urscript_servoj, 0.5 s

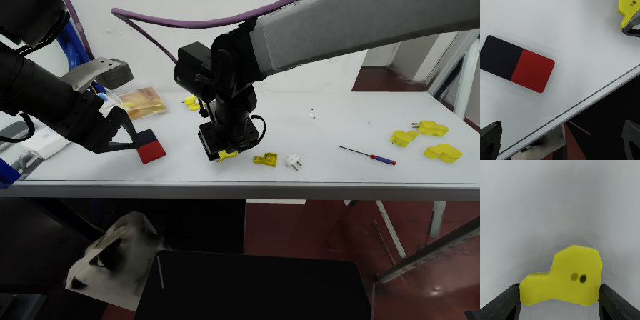R joints 57 145 121 -50 9 28, 319 50 20, 28 15 -95, 47 -88 0, 55. L joints -35 74 47 -35 -2 -3, 256 229 127, 41 -25 -88, -52 -86 -1, 89. Camera -6 4 338, 69 3 -72, 3 -100 -2
servoj([1.0007, 2.5269, 2.1182, -0.8794, 0.1564, 0.4886]) # right
rq_move(99) # right
servoj([-0.6101, 1.2875, 0.8272, -0.6109, -0.0353, -0.0551]) # left
rq_move(2) # left

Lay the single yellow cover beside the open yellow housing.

servoj([1.0029, 2.5269, 2.1141, -0.8780, 0.1607, 0.4931]) # right
rq_move(33) # right
rq_move(1) # left
